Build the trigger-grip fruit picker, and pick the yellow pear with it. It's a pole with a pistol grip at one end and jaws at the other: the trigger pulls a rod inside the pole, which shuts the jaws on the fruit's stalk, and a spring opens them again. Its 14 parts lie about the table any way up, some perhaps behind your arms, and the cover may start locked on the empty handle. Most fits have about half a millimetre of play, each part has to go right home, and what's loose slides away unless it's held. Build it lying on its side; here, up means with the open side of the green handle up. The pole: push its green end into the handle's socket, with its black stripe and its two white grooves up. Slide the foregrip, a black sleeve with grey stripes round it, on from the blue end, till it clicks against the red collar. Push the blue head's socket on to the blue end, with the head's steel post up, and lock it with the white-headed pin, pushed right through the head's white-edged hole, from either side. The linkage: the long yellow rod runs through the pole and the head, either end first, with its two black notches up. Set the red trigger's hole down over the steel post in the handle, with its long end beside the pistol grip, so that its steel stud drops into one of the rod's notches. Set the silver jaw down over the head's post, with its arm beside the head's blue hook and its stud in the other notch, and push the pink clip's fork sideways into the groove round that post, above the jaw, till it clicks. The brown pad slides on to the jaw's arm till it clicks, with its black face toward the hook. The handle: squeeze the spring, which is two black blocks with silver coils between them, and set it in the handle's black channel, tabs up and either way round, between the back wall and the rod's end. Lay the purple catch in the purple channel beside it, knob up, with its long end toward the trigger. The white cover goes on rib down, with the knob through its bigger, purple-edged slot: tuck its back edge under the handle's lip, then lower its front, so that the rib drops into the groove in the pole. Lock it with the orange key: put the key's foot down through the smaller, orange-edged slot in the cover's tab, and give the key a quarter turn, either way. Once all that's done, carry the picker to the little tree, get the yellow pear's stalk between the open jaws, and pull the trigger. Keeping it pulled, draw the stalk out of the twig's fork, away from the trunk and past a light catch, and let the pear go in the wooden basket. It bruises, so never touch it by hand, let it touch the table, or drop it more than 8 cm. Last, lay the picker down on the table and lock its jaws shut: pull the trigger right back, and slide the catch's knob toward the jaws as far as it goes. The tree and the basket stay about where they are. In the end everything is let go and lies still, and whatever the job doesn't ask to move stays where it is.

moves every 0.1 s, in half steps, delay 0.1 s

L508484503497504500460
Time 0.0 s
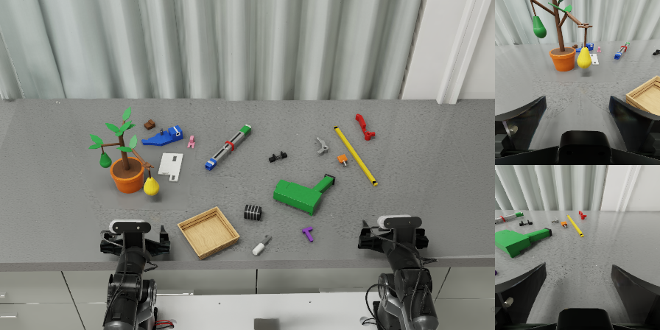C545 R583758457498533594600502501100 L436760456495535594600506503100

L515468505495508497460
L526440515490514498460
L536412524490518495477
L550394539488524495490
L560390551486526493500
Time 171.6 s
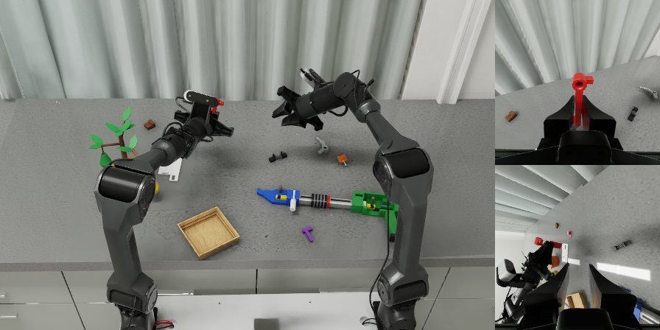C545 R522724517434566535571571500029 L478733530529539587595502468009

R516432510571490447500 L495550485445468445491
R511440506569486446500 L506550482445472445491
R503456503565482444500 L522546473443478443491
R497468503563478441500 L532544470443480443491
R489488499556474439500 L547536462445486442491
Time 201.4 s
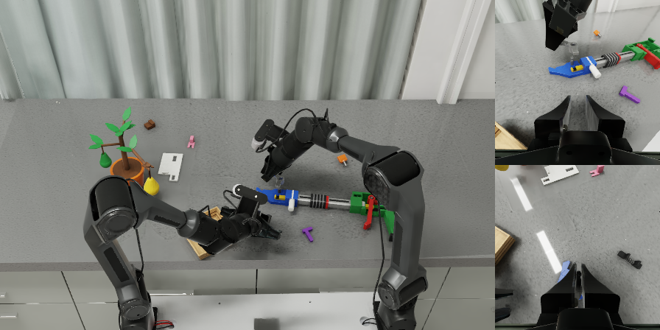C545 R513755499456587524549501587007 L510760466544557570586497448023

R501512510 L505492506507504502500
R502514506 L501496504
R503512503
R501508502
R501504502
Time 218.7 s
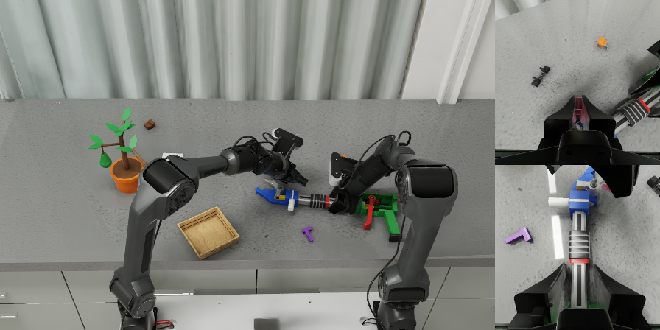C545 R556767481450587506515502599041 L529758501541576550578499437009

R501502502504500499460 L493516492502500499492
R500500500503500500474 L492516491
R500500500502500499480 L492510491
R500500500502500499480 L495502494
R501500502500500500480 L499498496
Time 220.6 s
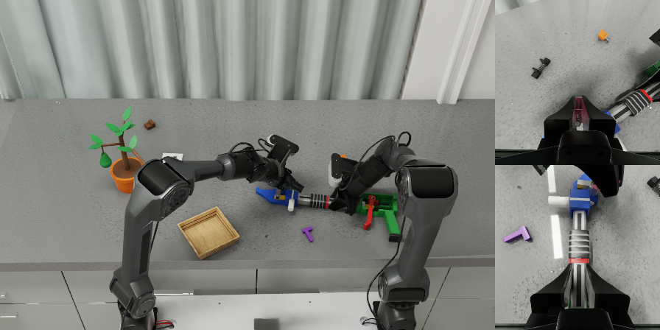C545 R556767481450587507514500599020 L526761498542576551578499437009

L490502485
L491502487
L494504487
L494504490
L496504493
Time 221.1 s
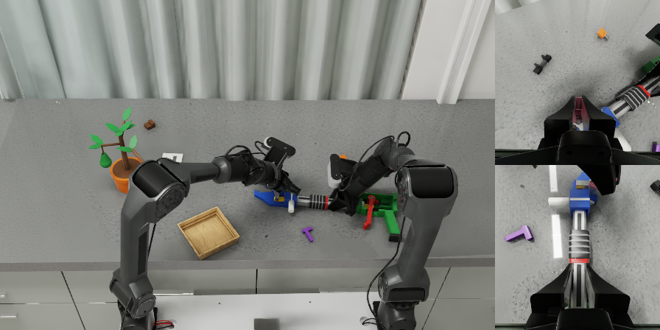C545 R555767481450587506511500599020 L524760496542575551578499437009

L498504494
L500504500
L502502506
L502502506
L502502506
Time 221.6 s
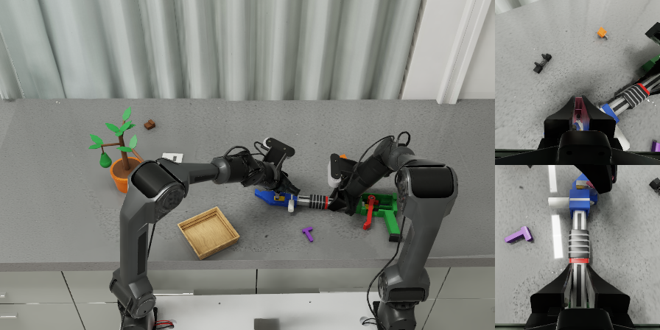C545 R555767481450587506513500599020 L524761495542575551578499437009

L502502506
L502502506
L502502506
L501502504
hold
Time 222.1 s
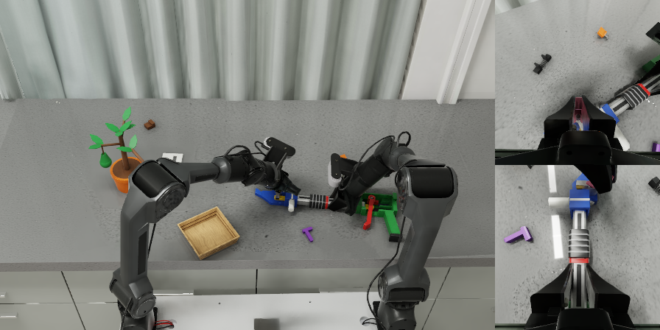C545 R556767481450587506514501599020 L524761496542575551578499437009

hold
hold
R500500500500500500519 L500502500500500500521
R500500500500500500519 L499500498500500500521
R499500498500500500515 L499500498500500500515
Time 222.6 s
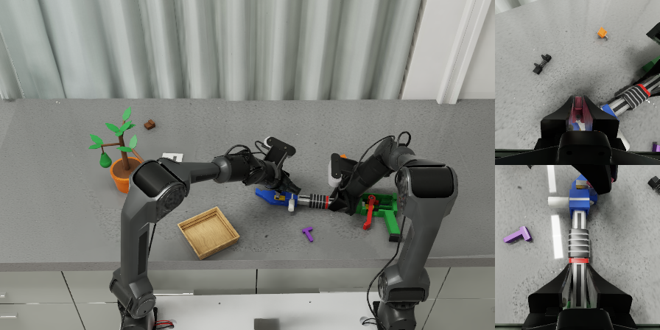C545 R556767481450587507514501599030 L525761496542575551578499437021

R497498497
R502476496 L495484494
R506454495 L490466488
R505426490502498496500 L465454480
R501408486504496489500 L445450476
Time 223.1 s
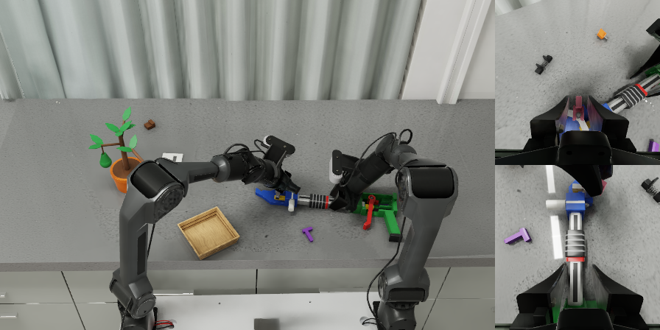C545 R556764482450587507515500599038 L524758495542575551578499437029

R494414481503498482500 L421470470500500503500
R487426479502500475500 L403494467
R481450484503502466500 L408512466497498505500
R479468491505502459500 L420516468
R479488500505502459500 L441516474
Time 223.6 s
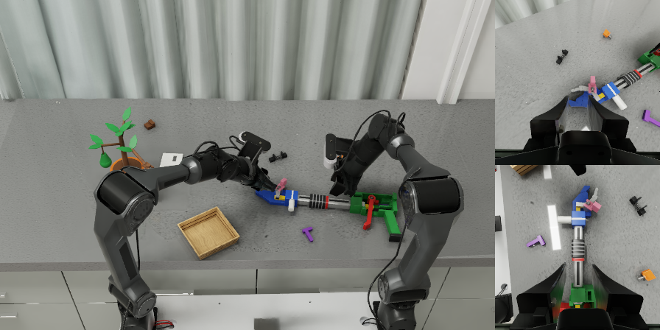C545 R554749481464593508515497599038 L507751490541575552578500438029

R480500507506502458500 L455516478
R482522513500502463500 L475516487
R487542516496502464500 L489514494
R493548516492502470500 L497514500
R497546515494500471500 L500514500
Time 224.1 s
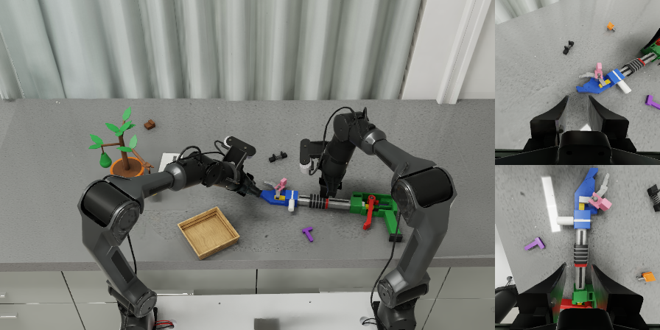C545 R548753480488599505515497599038 L500751486541575552578500437029

R502526511500498482500 L500516500
R507510508504498489500 L500516500
R509498508505496493500 L500514500
R509496508506496495500 L500512500
R509496508506496495500 L501510502
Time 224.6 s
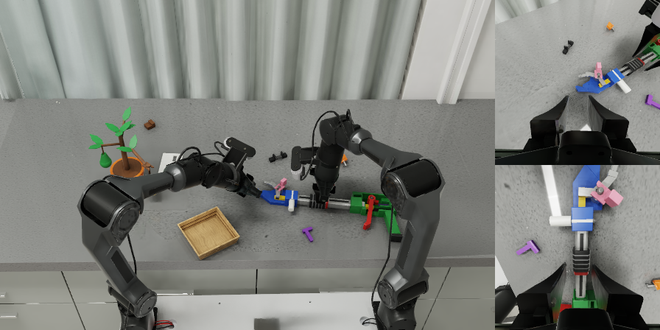C545 R547758481495600500516500599038 L500752486542575552578500437029

R509494508508496493500 L500508500
R507494508506496495500 L500504500
R504494505505498496500
R500494503
R498496501
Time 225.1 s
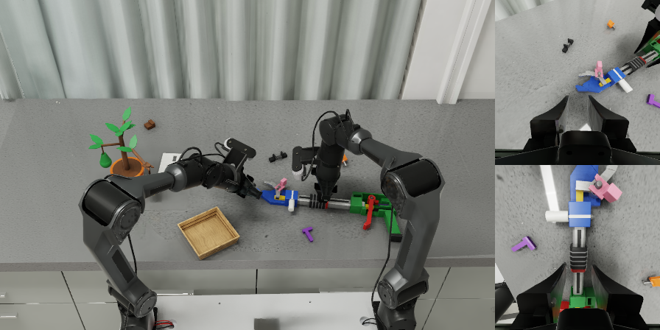C545 R549758482498600502514498599038 L500753486541575551578500437029

hold
hold
hold
R500514500497500500514
R500532500495500497514
R500546500495500497507
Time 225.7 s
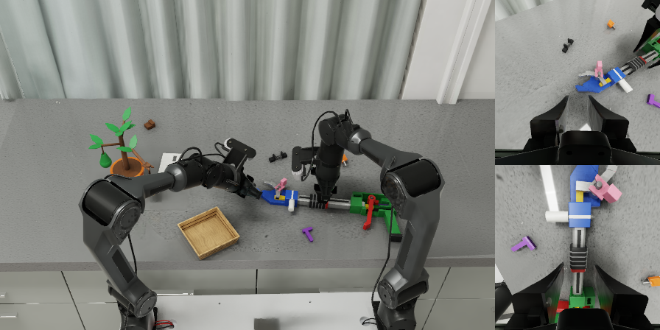C545 R549758482498600503514498599048 L500753486541575551578500437029

R502560499493500498500
R503558497495500497500
R502550496
R500534494
R502522496
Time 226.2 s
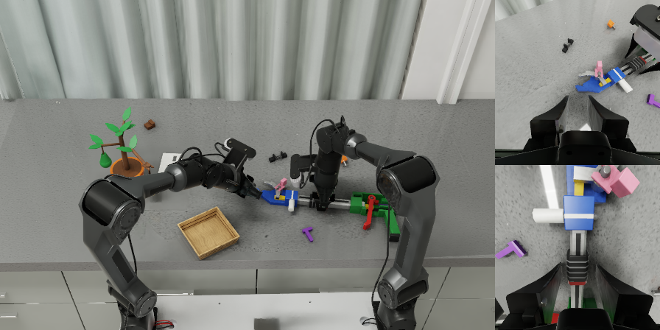C545 R549765483499600502514498599051 L500753486541575551578500437029

R502516496
R503516495
R503516495
R503516495
R503512495
R502508496
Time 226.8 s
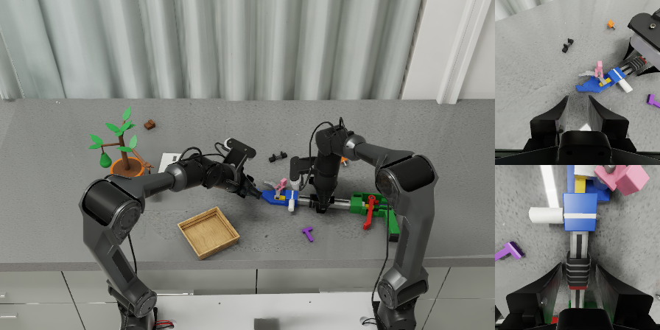C545 R549767482500600501514499599051 L500753486541575551578500437029

R502504499
hold
hold
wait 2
R500500500498500501460
R500500500498500501460
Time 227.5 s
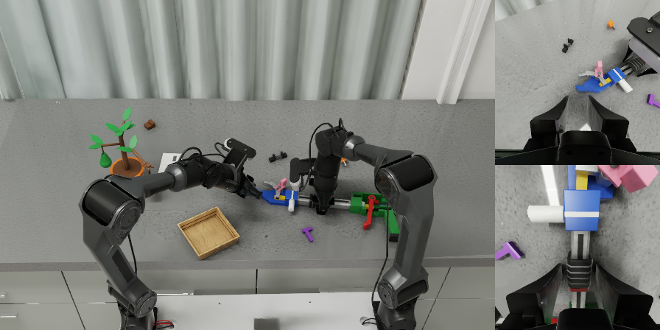C545 R549768482500600500514500599044 L500753486541575551578500437029

R499500498500500500463
R499500498500500500470
R499500498500500500470
R500500500500500500470
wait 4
R500478500500504500490 L500484500
R500456500501508502490 L500466500
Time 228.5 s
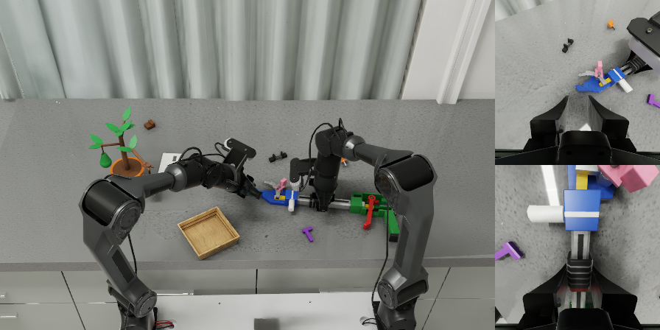C545 R549768482500600500514500599030 L500753486541575551578500437029

R495448504503532503490 L500456500
R492442507507556505490 L499450498
R491442511509574508490 L499462498
R489444512511580509490 L499476498
R489448515511580509490 L499486498
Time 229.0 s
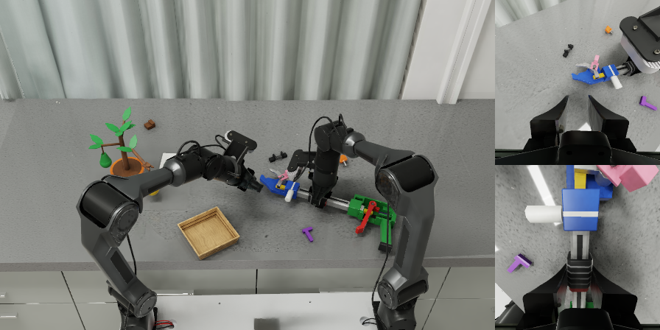C545 R548764482500600499543501590030 L501747486541576550578500437029

R489452515511580509490 L497490500
R489454515512580511490 L497488500
R489454515512580511490 L500490500
R489454515510580512490 L500494500
R487454516510580512490
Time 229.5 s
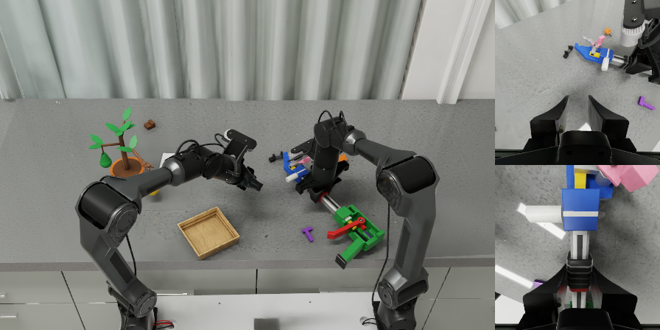C545 R546761483498600501586501551030 L500746486541576551578500437029

R490456516510580512490
R487458516510580512490
R489460518510580512490
R489460518510580512490
R489464518508580512490
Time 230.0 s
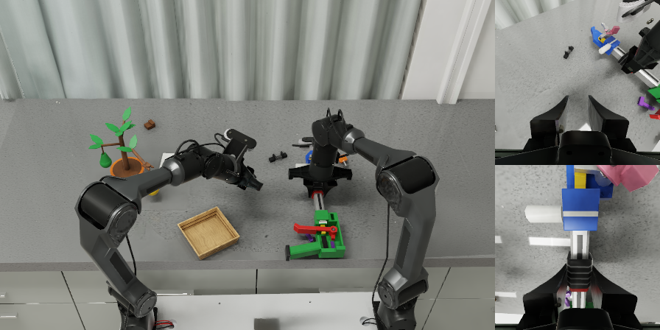C545 R544759484496600503600504496030 L500745486541575551578500437029

R490466519508580512490
R490470519506578510490
R490474519506580510490
R487480519505580509490
R489482520505580509490
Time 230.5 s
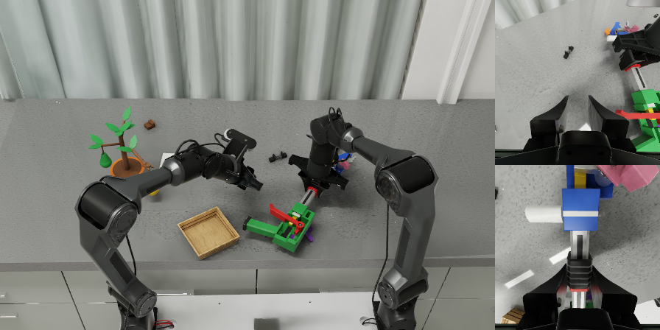C545 R543758485495600505582507442030 L500745486541575551578500437029

R489484520504580507490
R489484520504578507490
R489484520504576507490
R491486521504574507490
R493492519504564505490
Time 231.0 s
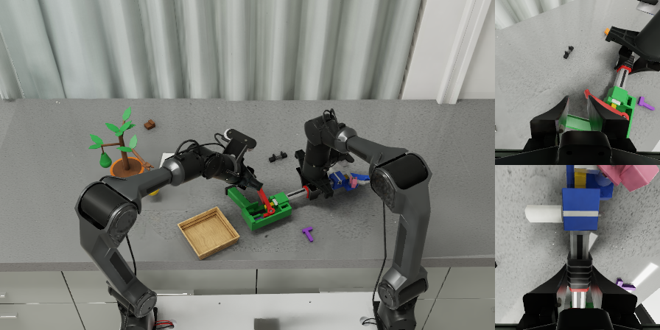C545 R541761486496600503538505408030 L500745486541575551578500437029

R492498518501556502490
R493504516500534500490
R496506517500516497490
R496494514
R496482514507500502490
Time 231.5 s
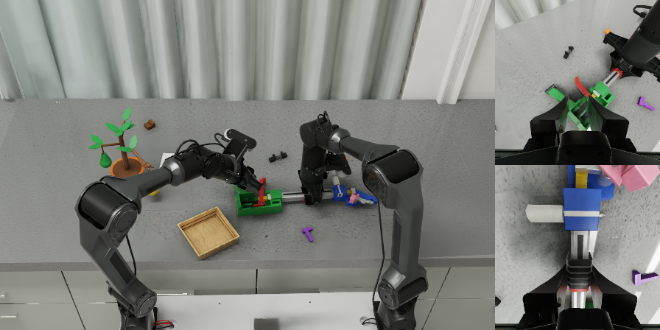C545 R541767486499600498508498400030 L500745486541575551578500437029

R497474515510500502490
R497474515510498502490
R496474514510498502490
R496474514510498502490
R498476513507500502490
R499480508507500502490
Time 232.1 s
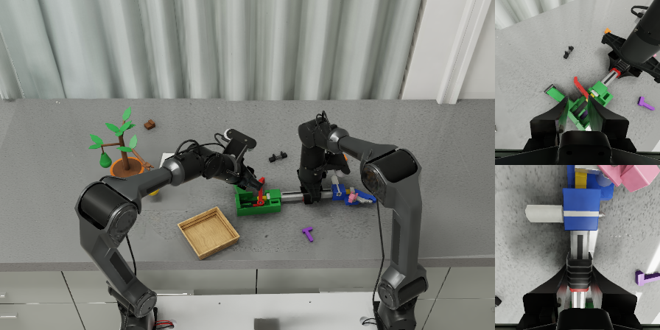C545 R540767488499600499509499400030 L500745486541575551578500437029

R500484503
R502490499
R502496499
hold
hold
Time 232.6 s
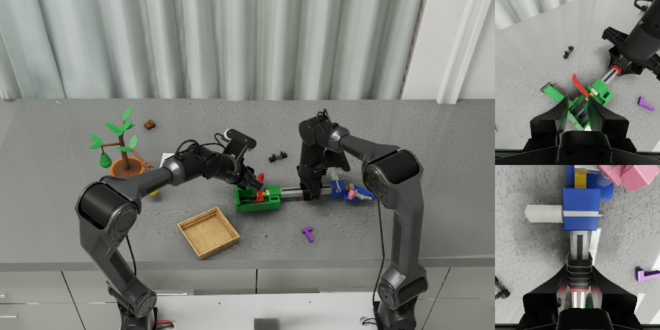C545 R540764488499600502509502400030 L500745486541575551578500437029

hold
R502508499
R503516500497500500490
R503524500496500501490
R504530502494502500490
R503526503
R501522502
R501518502
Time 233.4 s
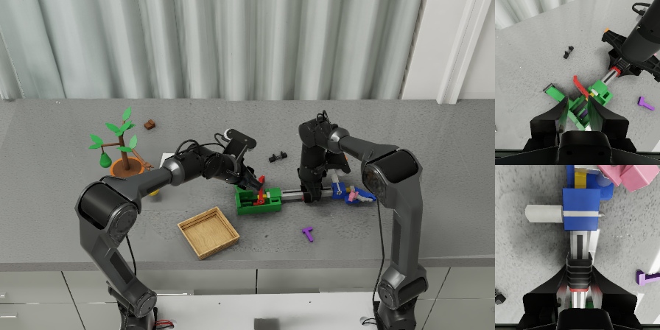C545 R540766488499600501509501400030 L500745486541575551578500437029

R501514502
R501514502
R501514502
R500512500
R500508500
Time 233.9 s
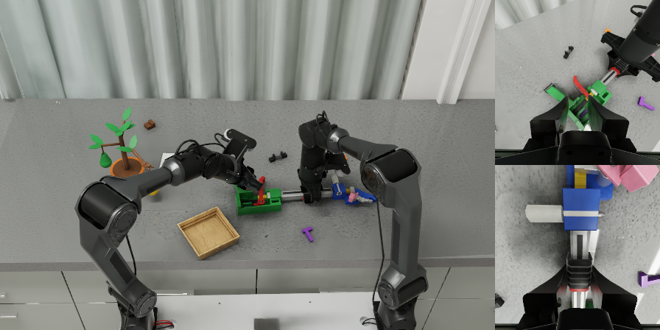C545 R540767488499600500508500400030 L500745486541575551578500437029

R502504499
R500504497
hold
hold
hold
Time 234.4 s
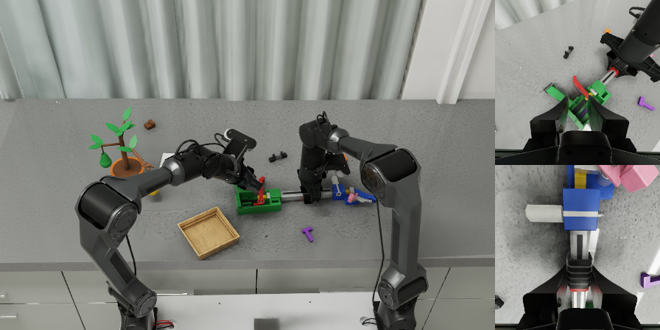C545 R540768489499600500508500400030 L500745486541575551578500437029

hold
hold
hold
R500500500500500500521
R498498501500500500521
R500498500500500500517
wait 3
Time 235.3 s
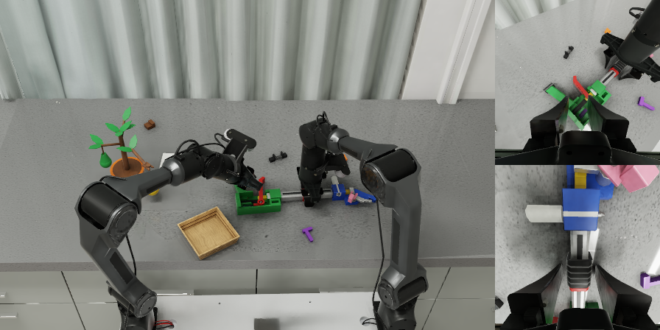C545 R540768488499600500508500400050 L500745486541575551578500437029

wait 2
R500478500504500502500 L493502522498492501519
R500458500508500506500 L487502543497482503519
R500436500513500510500 L474506575495470504510
R500422500518500511500 L465510594494462505500
R502428499518500508500 L447512614494452505500
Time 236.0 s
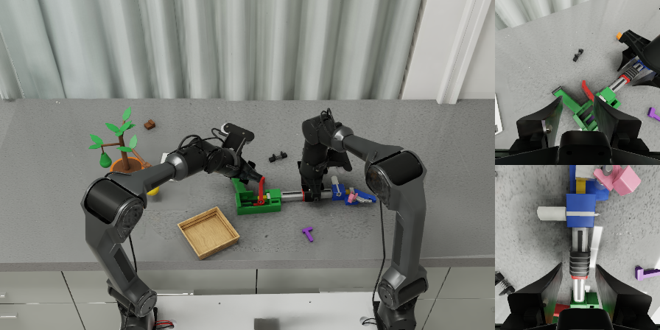C545 R540761489495600505508506400050 L498746494535576555584500446048

R502440499515500508500 L434510625494446505500
R501464502510500505500 L418506629497442505500
R500484503 L409504628497440505500
R500494503 L400502620501440504500
R500498503 L392500614505440506500
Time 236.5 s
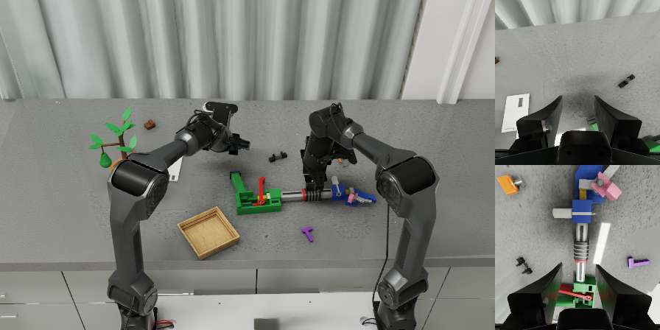C545 R540752488491599513508513401050 L484749520510579561599500483048

R500498503 L383498606508440506500
R500498503 L376496601509440508500
L367494593512440508500
L360492586515438508500
L364492572516442510500
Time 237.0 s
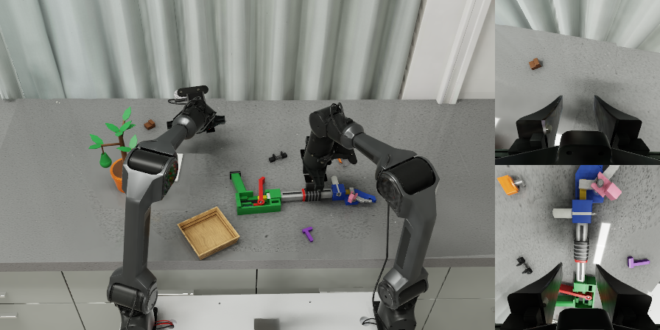C545 R540752488491599513508513401050 L461753543483576563597502525048

L368492561519446510500
L382494546518454511500
L391492536518458511500
L409490523515466511500
L422486514513472512500
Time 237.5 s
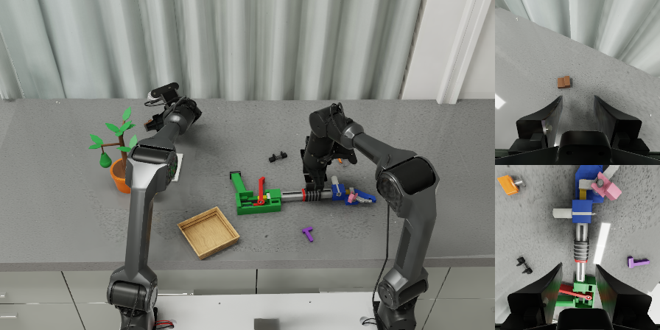C545 R540752488491599513508513401050 L440761556461570560584499554048

L446472504509482511500
L465460499508488512500
L475450495506492510500
L479448494506494510500
L478450493505494512500
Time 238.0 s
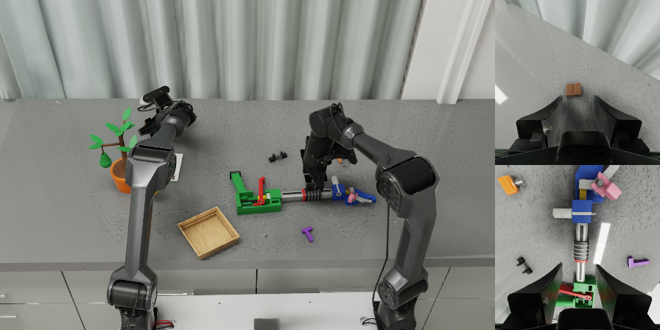C545 R540752488491599513508513401050 L434765558456568559579498561048

L479452491505494512500
L482456492505496509500
L488464495504496505500
L493478498
L496494498
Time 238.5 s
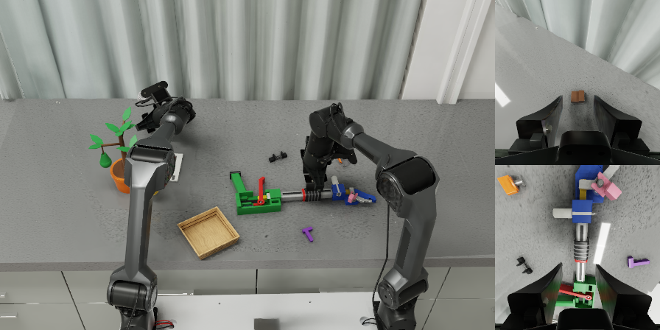C545 R540752488491599513508514401050 L432759558452565560578500563048

hold
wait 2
L497516505
L494532511
L492544515
L489556520
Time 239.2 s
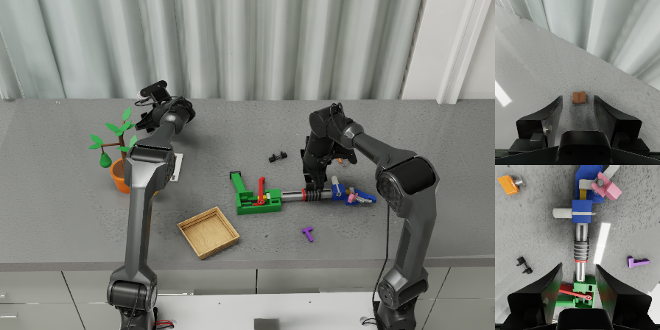C545 R540752488491599513508514401050 L431760558451564559578500563048

L491552521
L494544518
L498526513
L501512510
L502506509
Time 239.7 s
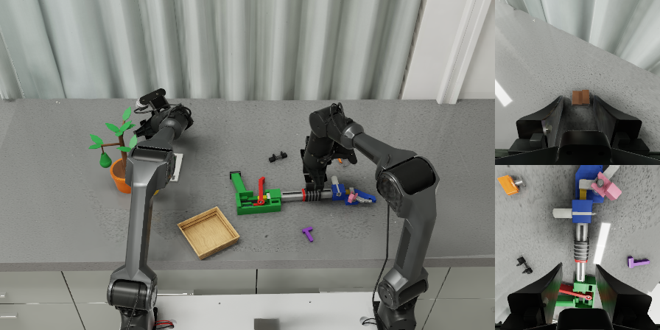C545 R540752488491599513508514401050 L429768560451565558578502563048

L501506507
L502506506
L502506506
L501506504
L500504503
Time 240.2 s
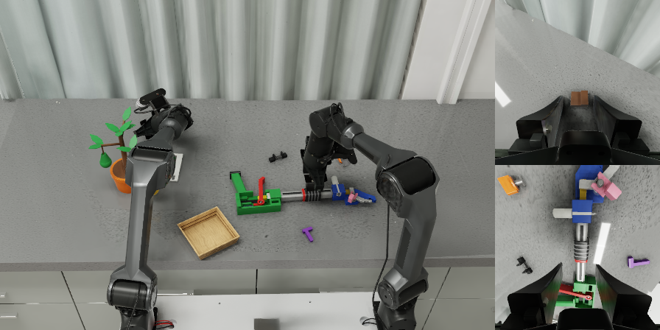C545 R540752488491599513508514401050 L429768561452565559578501563048

hold
hold
hold
hold
L500500500500500500460
L500500500500500500460
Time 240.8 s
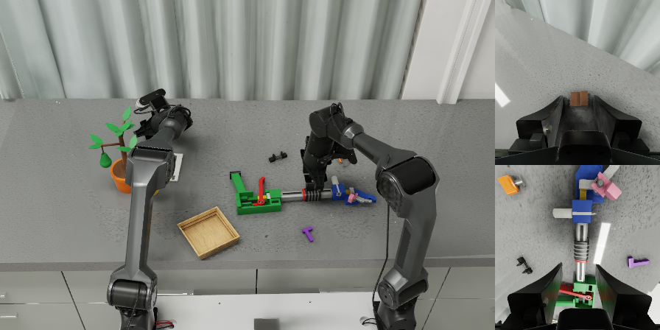C545 R540752488491599513507514401050 L429768561452565559578500563041

L500500500500500500467
L500500500500500500475
L500500500500500500475
L500500500500500500475
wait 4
L500478500
L500456500
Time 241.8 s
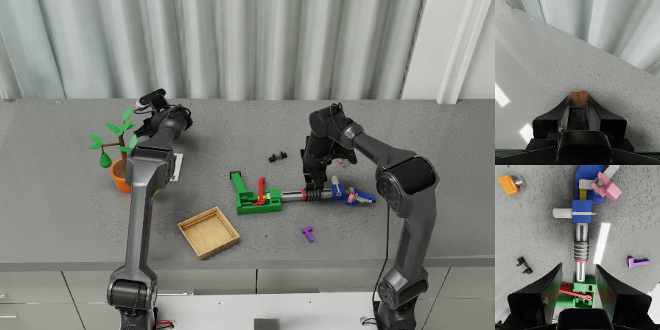C545 R540752488491599513507514401050 L429768561452565559578500563025

L495422504501498502490
L491396502501496504490
L490376498501494504490
L492370494
L498388489499500498490
